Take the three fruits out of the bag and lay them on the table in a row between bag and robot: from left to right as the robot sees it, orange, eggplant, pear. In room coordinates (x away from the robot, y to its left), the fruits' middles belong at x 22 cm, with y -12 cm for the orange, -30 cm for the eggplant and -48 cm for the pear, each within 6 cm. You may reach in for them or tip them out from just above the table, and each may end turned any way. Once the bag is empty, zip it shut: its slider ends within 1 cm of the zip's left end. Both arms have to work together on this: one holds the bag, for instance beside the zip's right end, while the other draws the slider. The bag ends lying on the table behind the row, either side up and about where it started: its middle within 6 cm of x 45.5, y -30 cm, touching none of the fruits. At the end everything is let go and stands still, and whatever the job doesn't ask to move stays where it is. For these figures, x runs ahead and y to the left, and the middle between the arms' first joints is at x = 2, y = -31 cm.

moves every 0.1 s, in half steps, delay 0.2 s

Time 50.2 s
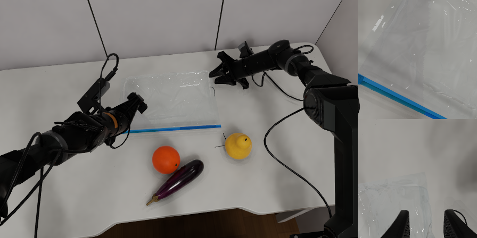C560 R527675391426565517563576482028 L468656341516581557574452548099

R504502501 L564514418467536522500
R504502501 L545512439476526515500
R504502501 L540508441478526511500
R504502499 L538506443480526511500
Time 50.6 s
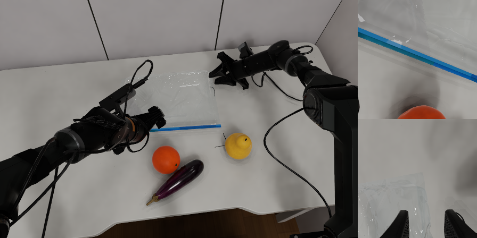C560 R527675391426565517563576482028 L477658330515590540586468540099

R504502499 L541504439480526511500
L529504453485518508500
L522504459487516506500
L521502463487516506500
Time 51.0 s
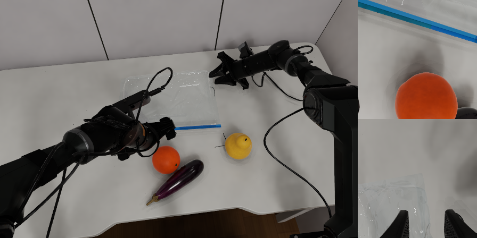C560 R527675391426565517563576482028 L482658323515594530591475532099

L521502463487516506500
L521502464489514505500
L516502468489512505500
L516502470492512503500
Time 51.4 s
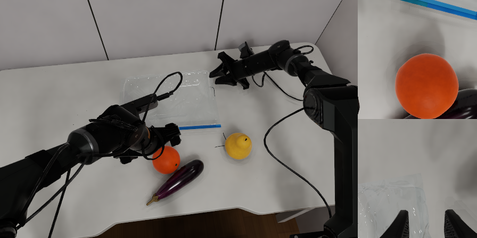C560 R527675391426565517563576483028 L484658319514596525594479527099

L516502470492512503500
L516502470492512503500
L516502474492510503500
L511502479494506503500
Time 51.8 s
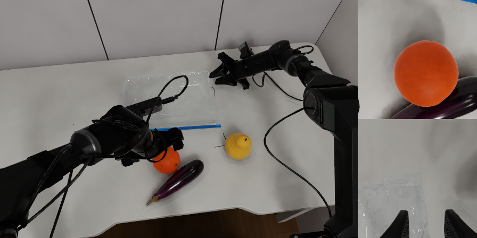C560 R527675391426565516563576483028 L485657317514597521595481524099

L508504483496504503500
L508504485
L506504487
L506502489
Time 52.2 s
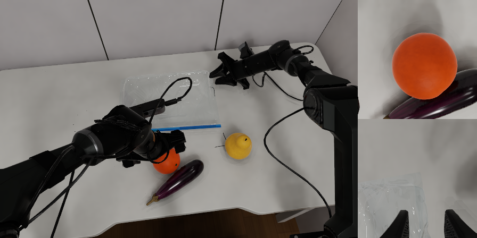C560 R527675391426565516563576483028 L486657316514597519596482523099

L504502488
L504502488
L504502488
L506504489
L504504488
L504502488
L506502489
L506502489
L504502488
R523496497 L513532494
R545492492 L520560501498506502500
R543492492 L520554501
R551478483 L518558500
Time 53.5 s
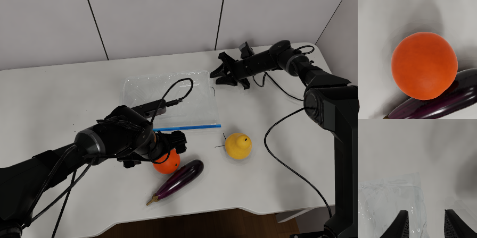C560 R530675391426565516563576483028 L487661316514597518596482523099

R556462475 L516562500
R541464477 L513552496
R540454471502500500524 L511550493
R537444463502500500524 L511548495
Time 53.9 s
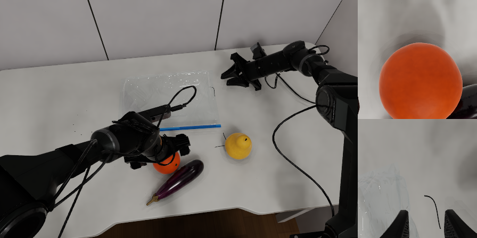C560 R539672389426565516563576483028 L489670318514597518596482522099

R534438454500498500511 L513550496
R527450467 L509540493
R518456468500498500540 L505524491
R512462467500498500540 L504512488
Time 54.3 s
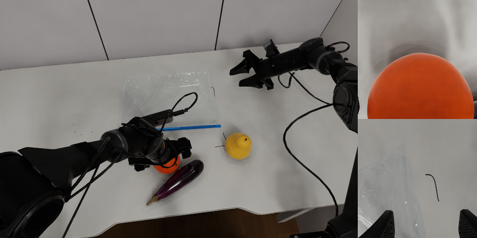C560 R545664384426565517563576483051 L490676320514597518596482522099

R508462469500500500534 L504508488
R508466473500500500515 L502508486
R505470476500500500505 L502508486
R505476480 L502506486
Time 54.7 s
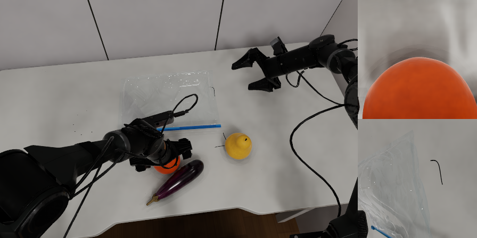C560 R547658380426565517563576483099 L491677320514597519596482522099

R504480482 L502506486
R504480482 L502506486
R504480482 L502506486
R504480482 L502506486
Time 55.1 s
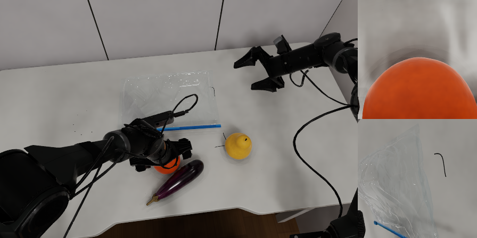C560 R548655378426565517563576484099 L491677320514597519596482522099

R502486486 L504506488
R502490488 L503504492500502502495
R499494492 L503502496500500500495
R499494492 L500502498500500500490
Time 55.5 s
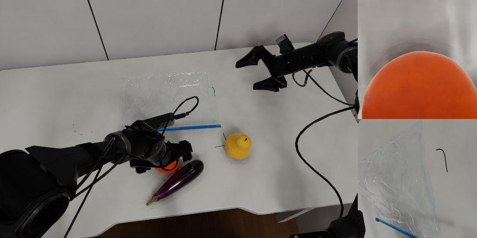C560 R549654377426565517563576484099 L491678318514597518596482521098

R499494492 L498502500500500500490
R499494492 L500500500500500500490
R499494494 L500500500500500500490
R499494494 L500500500500500500490
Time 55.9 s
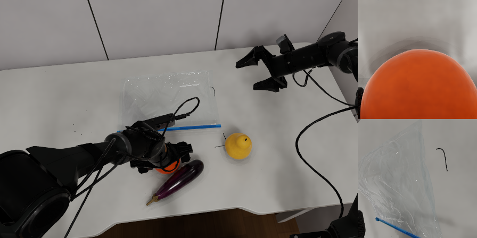C560 R549654376426565517563576484099 L491678318514597518596482521085

R499494494 L500500500500500500490
R499494494 L500500500500500500490
R499494494 L500500500500500500490
R499494494 L500500500500500500490
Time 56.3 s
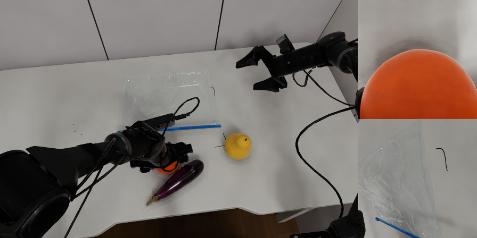C560 R549654376426565517563576484099 L491678318514597518596482521077

R499496494 L500500500500500500495
R499498496 L500500500500500500495
L500500500500500500495
L500500500500500500505
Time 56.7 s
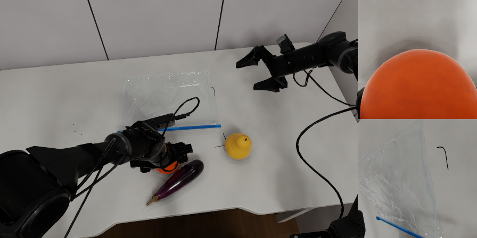C560 R548653376426565517563576484099 L491678318514597518596482521076

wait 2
R491504479497496492500 L494472497
R481508459496490483500 L491442493
R483508463498490484500 L491438493
R479510465500490484500 L468454482500494500500
R482510467500490482500 L447474471500488500500
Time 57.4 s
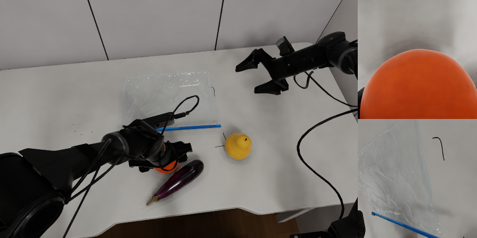C560 R547653371429570512568572484099 L490673317513598517596483521076

R482512465501490480500 L429486458500484500500
R487508478502492486500 L445492472500486500500
R489508478502492486500 L447492475502486498500
R487510474502492486500 L441490472504486499500
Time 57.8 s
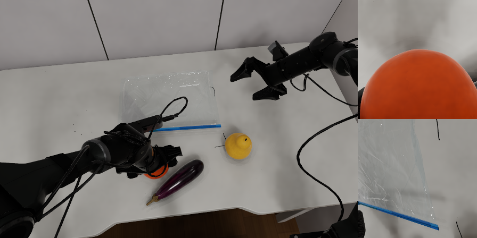C560 R545655365435576507575565488099 L481670310512598517595484526076

R486510468502490482500 L430492462504484499500
R489508476502494486500 L445492474502488498500
R491506477504492486500 L445494474502488498500
R493506475506492485500 L440492470504486499500
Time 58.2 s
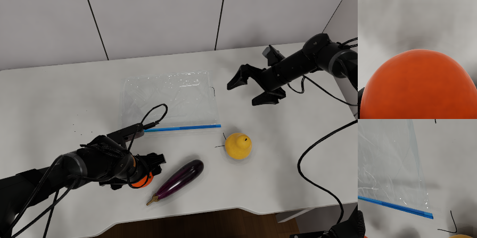C560 R543655359440580504580560492099 L471670304511598518593484533076

R492508471506490483500 L431494460504484499500
R493506479506492487500 L447494471502488498500
R494508471506490483500 L453512475502490498500
R495508461507486479500 L451528475502490498500
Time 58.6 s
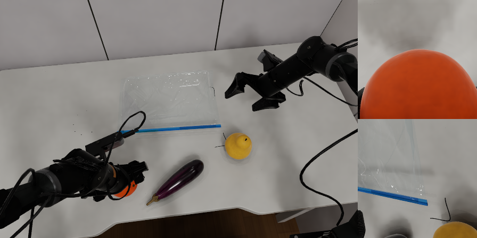C560 R542656354447584501584553498099 L461669298509598519590484540076

R496508453509484475500 L464542483502492498500
R497508451512482473500 L483546494502496498500
R500506456514482474500 L497530504
R502504458515480476500 L501516504
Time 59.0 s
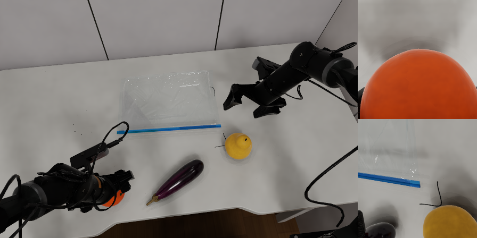C560 R542657345457590500590543507099 L455675295508598520589484543076

R505502462515480476500 L502504502502498498525
R505502464517480476500 L500502500500498498525
R507500467519480478500 L498502500500498500515
R507500467519480478500
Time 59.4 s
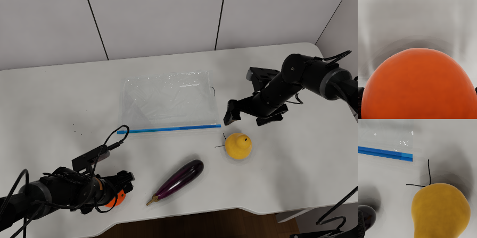C560 R543657337470595501593529521099 L456677295509597521589482542098

R506498473519480480500 L495472493
R505498476521480483500 L492444487
R504498486516486488500 L492442487
R502498488517486490500 L492434487
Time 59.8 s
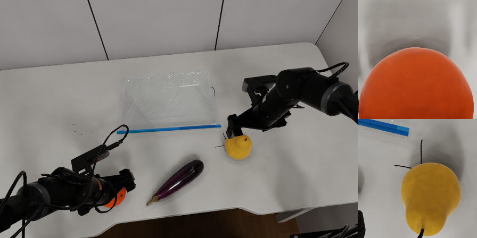C560 R544657330481598506593516534099 L455674295510597522589481542099

R502496486517484490500 L492424487
R499496490515484492500 L493434489
R499496490517484490500 L478438487498492500500
R500494488519482491500 L463436487498488500500
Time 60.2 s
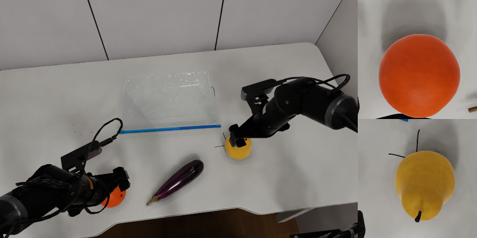C560 R546656327486598512590508542099 L454663292509597522589482543099

R499496492517486492500 L467446489498488498500
R496496499510490497500 L455452490498484498500
R493498505506496501500 L445458491498480498500
R491498507 L441458492500480500500
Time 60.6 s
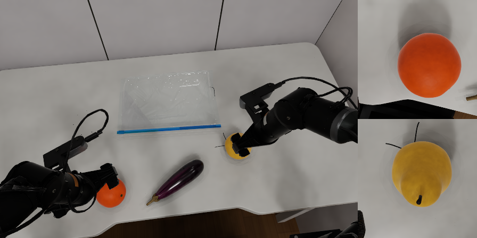C560 R547656324490598517587500549099 L448655291508597522586483548099

R491498507 L461470493500488500500
R491498507 L467474493500490498500
R491498507 L468476496500490498500
R491498507 L470476498500488498500
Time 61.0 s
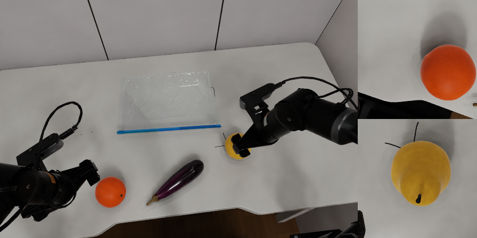C560 R547656324490598518587500549099 L440651289505597522581483556099

R493500505 L476478499500490498500
R496500503 L480480497500492498500
L484480498500494498500
L486482498502494498500
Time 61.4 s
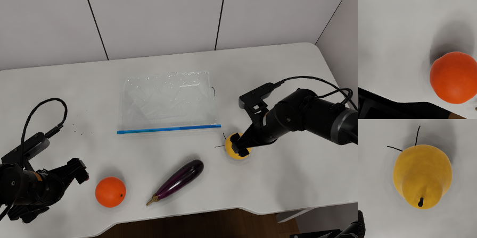C560 R546655325489598519587500550099 L435648289504598522578483561099

L486482498502494498500
L486484500502494498500
L488484500
L494488501
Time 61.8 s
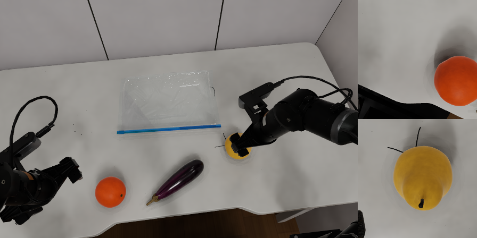C560 R546655325489598519587500550099 L432647289503597522576483563099

L500488500
L502490500
L502490500
L502490502
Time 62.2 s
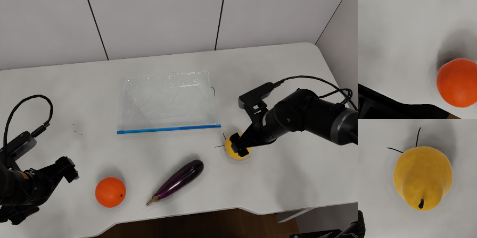C560 R546656325489597519587500550099 L431646289503597522575483564099

L502492502
L502492502
L502492502
L502492502
L502492500
L502492500
L502494500
L502496500
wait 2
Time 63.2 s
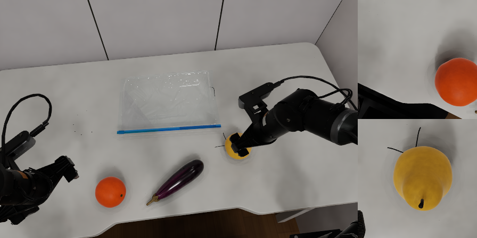C560 R546656325489597519587500550099 L431645289504597523575482564099

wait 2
R490526511500498500500
R479550521
R479550519500496500500
R486554516
R490552513
R492552511
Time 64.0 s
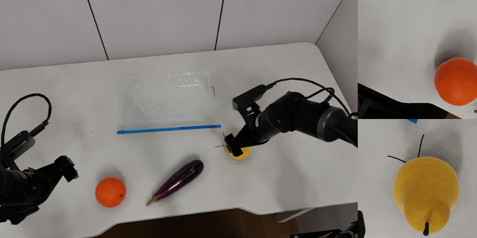C560 R543662328488597520586500551099 L431645289504597523575482564099

R495536507
R497530506
R497528506
R499528504
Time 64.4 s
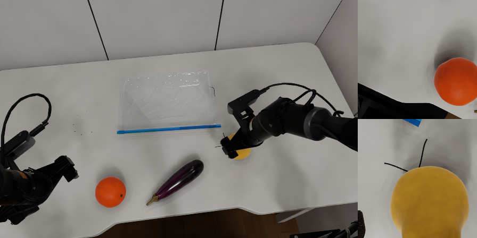C560 R542669329488597520585500552099 L431645289504597523575482564099

R499526504
R499524504
R499524504
R501524504
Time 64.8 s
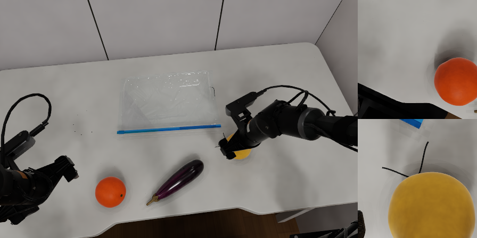C560 R541672330488597520585500552099 L431645289504597523575482564099

R502522502
R502514502
R504510501
R504506501498502498495
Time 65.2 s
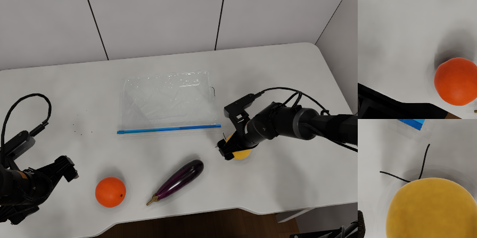C560 R541675330488597520585500552099 L431645289504597523575482564099

R504506501498502498495
R504506499498502498490
R502506498498502500490
R502508498498502500490
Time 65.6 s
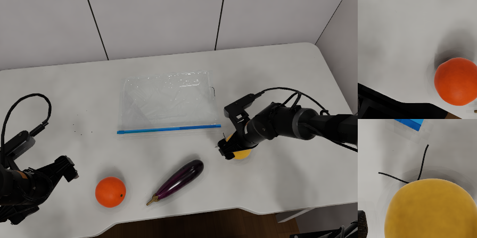C560 R541675331488597520585499552091 L431645289504597523575482564099

R502506498498502500490
R502508498498502500490
R503508496496502497490
R504508497496502497490
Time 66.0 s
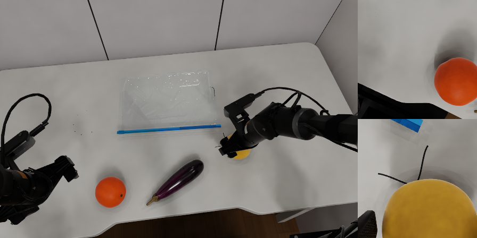C560 R541675331488597521585499552076 L431645289504597523575482564099

R504508497496502497490
R504508497496500497490
R503508496496500497490
R503506496496500497495
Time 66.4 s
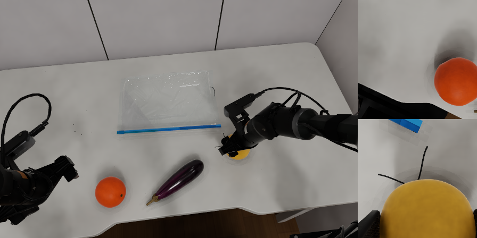C560 R541675331488597521586499552071 L431645289504597523575482564099

R504508497496502499495
R504508497496502497495
R504508497496502497505
R503506496
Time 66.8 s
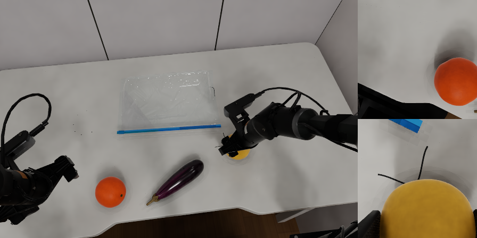C560 R541675331488597521586499552071 L431645289504597523575482564099

R504506497
R504508497
R503506496
R504506497
R504506497
R504508497
R503506496
R503506496
R504508497
R504508497
R505476493
R506444489
R507444463498494500500
R506458438500488502500
R505480430500486502500
R509494418498486500500
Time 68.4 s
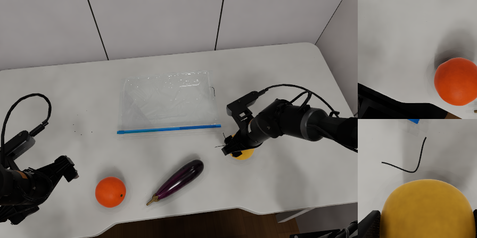C560 R542668326489597520584498554071 L431645289504597523575482564099

R509496416498486502500
R509496416498486502500
R507516432500488502500
R505534446500492502500
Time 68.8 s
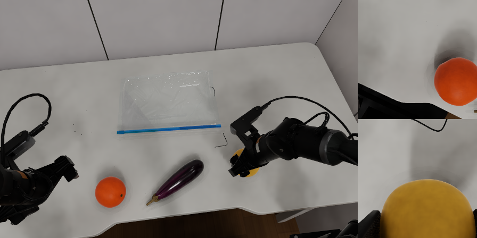C560 R545667312488598518578499562071 L431645289504597523575482564099

R502544472
R499544490
R496530499
R498516502
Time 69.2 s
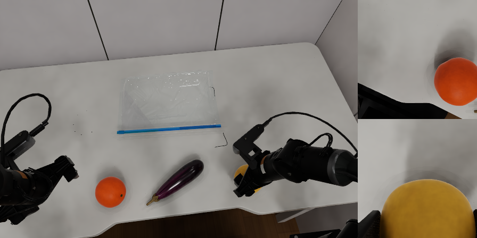C560 R545673305486598517576499565071 L431645289504597523575482564099

R498508500500500500530
R500506500500500500530
R502506498498500500518
R502506498
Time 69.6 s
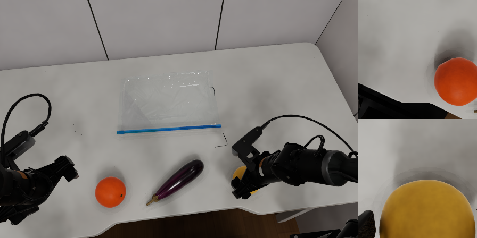C560 R545675306485597518576499565098 L431645289504597523575482564099

R503506496
R503506496
R503506496
R504506497
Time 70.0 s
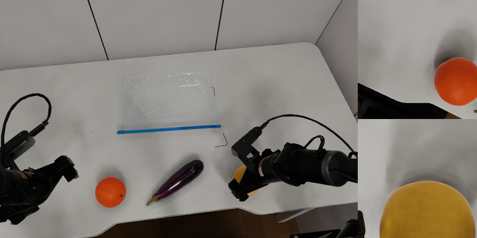C560 R545675306485597518575499566099 L431645289504597523575482564099

R504506497
R509472491
R512438485
R517412482
R519400482
R534406486498508500500
R552416491498516500500
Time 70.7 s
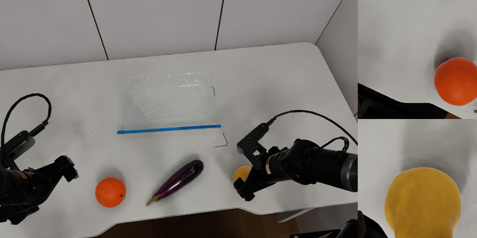C560 R547663304486597518576499565099 L431645289504597523575482564099

R569436495496522499500
R575452500496526499500
R568462503498524502500
R544474502498516502500
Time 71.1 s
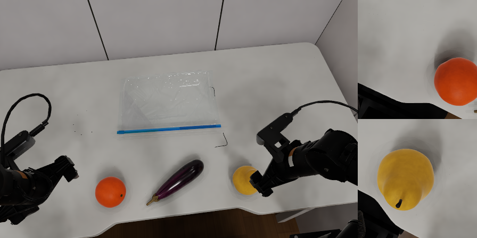C560 R557652303488597520582498557099 L431645289504597523575482564099

R536476503498512502500
R532478502500512502500
R532478502499512504500
R526480502499510504500
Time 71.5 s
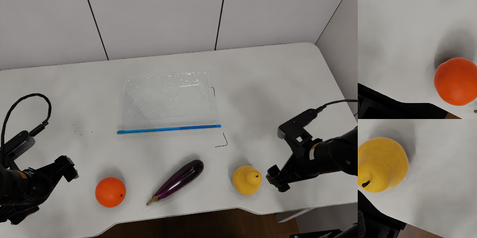C560 R565649304491597520587498550099 L431645289504597523575482564099

R520482503499508504500
R516484502499508504500
R514484502500506502500
R514484502500506502500
